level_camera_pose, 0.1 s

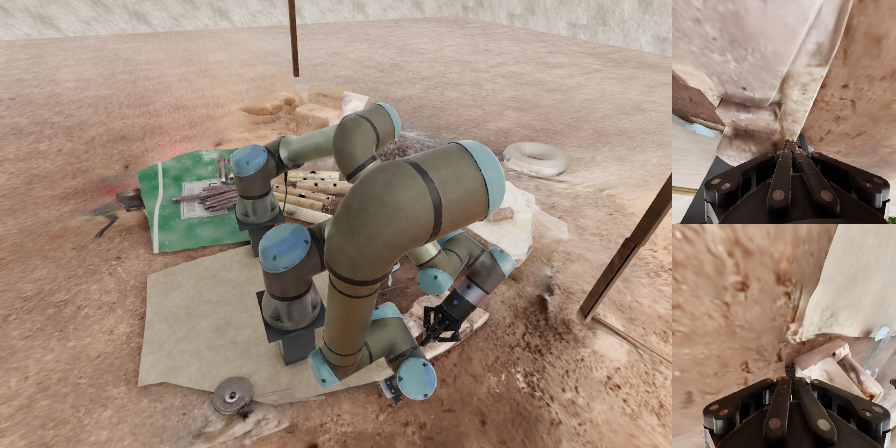R 218 895 526, 20 81 55, -47 -41 78, 0. L 248 849 574, -59 74 -32, 56 9 -82, 0. Camera 732, 0 60 80, 100 0 0
R555724381520581555453459578000 L562712394441574468556509418000

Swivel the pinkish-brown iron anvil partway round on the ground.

R554724382520581555453458578000 L562712394441574467556509418000
